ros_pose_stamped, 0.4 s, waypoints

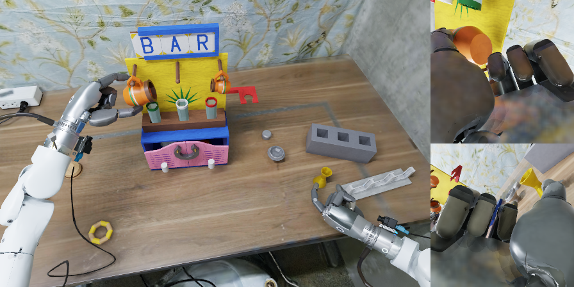R 399 -373 61, 97 -23 0, -23 -97 -12, 52, tips -59 -129 237, -58 -194 238, -22 -139 139, -2 -145 133, 13 -153 127. L 635 123 291, 25 -87 -43, 93 8 36, 57, tips -58 137 219, -60 210 220, -21 150 135, -3 156 125, 14 163 110. Camera 108 26 793, 57 -12 -82, -20 -98 0
right_pose: {position: {x: 0.3986, y: -0.3732, z: 0.0610}, orientation: {x: 0.696, y: -0.124, z: 0.706, w: 0.041}}
right_gripper: {position: 0.0522}
right_thumb: {thumb_x: -0.0592, thumb_y: -0.1293, thumb_z: 0.2368}
right_index: {index_x: -0.0578, index_y: -0.1945, index_z: 0.2380}
right_middle: {middle_x: -0.0216, middle_y: -0.1395, middle_z: 0.1395}
right_ring: {ring_x: -0.0019, ring_y: -0.1447, ring_z: 0.1335}
right_little: {little_x: 0.0127, little_y: -0.1533, little_z: 0.1265}
left_pose: {position: {x: 0.6352, y: 0.1227, z: 0.2907}, orientation: {x: 0.638, y: 0.558, z: -0.228, w: 0.480}}
left_gripper: {position: 0.0574}
left_thumb: {thumb_x: -0.0584, thumb_y: 0.1374, thumb_z: 0.2193}
left_index: {index_x: -0.0603, index_y: 0.2101, index_z: 0.2201}
left_middle: {middle_x: -0.0206, middle_y: 0.1505, middle_z: 0.1353}
left_ring: {ring_x: -0.0029, ring_y: 0.1565, ring_z: 0.1254}
left_little: {little_x: 0.0142, little_y: 0.1634, little_z: 0.1100}

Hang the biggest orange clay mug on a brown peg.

right_pose: {position: {x: 0.4071, y: -0.3745, z: 0.0603}, orientation: {x: 0.696, y: -0.125, z: 0.706, w: 0.041}}
right_gripper: {position: 0.0546}
right_thumb: {thumb_x: -0.0592, thumb_y: -0.1295, thumb_z: 0.2368}
right_index: {index_x: -0.0576, index_y: -0.1940, index_z: 0.2380}
left_gripper: {position: 0.0717}
left_index: {index_x: -0.0602, index_y: 0.2099, index_z: 0.2201}
left_ring: {ring_x: -0.0029, ring_y: 0.1564, ring_z: 0.1256}
